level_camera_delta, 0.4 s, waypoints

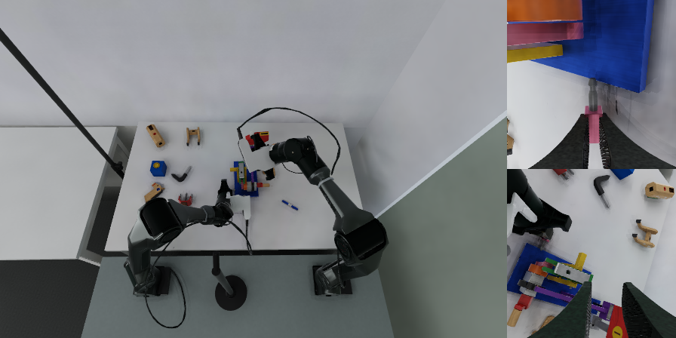R -2 715 444, -59 75 30, -36 -57 74, 26. L -98 960 446, -4 69 72, 5 72 -69, 11. Camera 980, 1 87 50, 100 -1 0

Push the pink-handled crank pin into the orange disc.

R500500500 L513486507506501500489
